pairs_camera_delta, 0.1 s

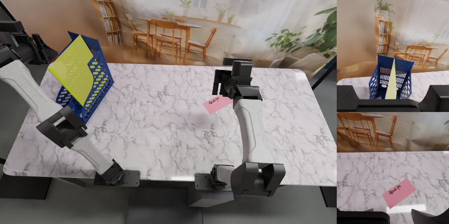R 241 -93 814, 5 -34 94, 100 7 -3, 74. L -455 -225 728, 23 -62 75, 97 12 -20, 43. Camera 894, 1 -49 -87

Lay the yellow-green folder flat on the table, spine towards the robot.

L: position x=-11 y=+1 z=+11 rotation rx=+1.1 ry=+2.8 rz=+1.9 grip=-1
